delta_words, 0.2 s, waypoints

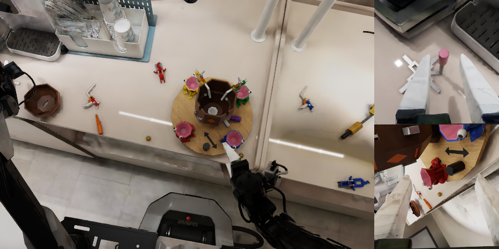R 114 815 142, -28 58 77, 19 82 -54, 70. L -594 836 434, -48 51 71, 83 0 56, 34. Camera 935, 0 96 28, 100 0 0

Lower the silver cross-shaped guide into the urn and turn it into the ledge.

R right 0 open 1 L left 6 down 7 away 12 cw 1
